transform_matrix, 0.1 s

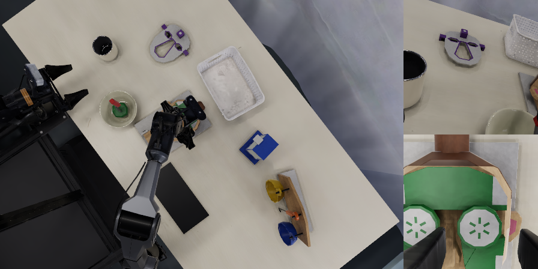R 349 -34 107, 14 -3 -99, -7 -100 2, 53. L 170 266 168, 93 -11 -35, 0 -95 30, 100. Camera 348 -131 1175, 3 3 -100, 80 -60 0
right matrix: 0.988 -0.070 0.136 0.349 -0.066 -0.997 -0.032 -0.034 0.138 0.023 -0.990 0.107; gripper: 0.053
left matrix: 0.370 0.004 0.929 0.170 0.281 -0.954 -0.108 0.266 0.886 0.300 -0.354 0.168; gripper: 0.100

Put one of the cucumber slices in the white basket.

right matrix: 0.993 -0.067 0.093 0.350 -0.065 -0.998 -0.019 -0.033 0.094 0.013 -0.995 0.096
